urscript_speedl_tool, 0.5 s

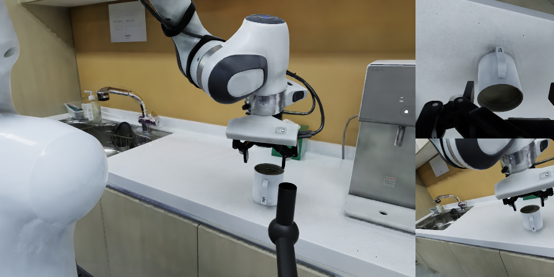R 141 264 631, 13 93 35, -93 -1 36, 84. Camera 410, 0 30 95, 100 0 0

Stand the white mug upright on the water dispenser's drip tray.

speedl(in_tool([0.001, 0.000, 0.130, -0.01, 0.00, -0.02]), a=5)
rq_move(49)
